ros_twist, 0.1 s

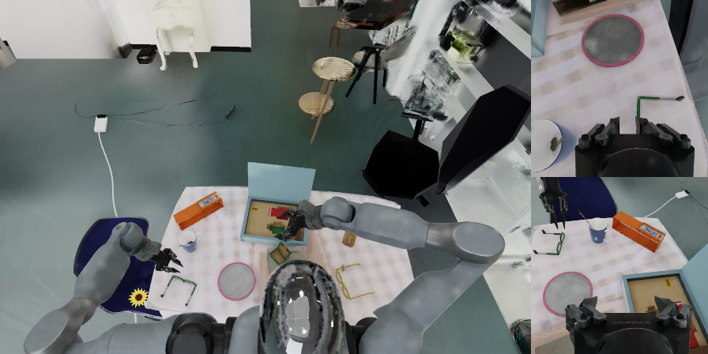R 422 13 296, 26 59 -76, 95 -28 11, 87. L 315 415 102, -1 -45 -89, -97 22 -9, 24. Camera -114 61 1258, 63 0 -78, 2 -100 1

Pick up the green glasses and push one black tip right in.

right_twist: {linear: {x: 0.004, y: -0.003, z: 0.001}, angular: {x: -0.03, y: -0.02, z: 0.01}}
right_gripper: {position: 0.088}
left_twist: {linear: {x: -0.018, y: 0.117, z: -0.114}, angular: {x: 0.34, y: 0.05, z: -0.27}}
left_gripper: {position: 0.026}
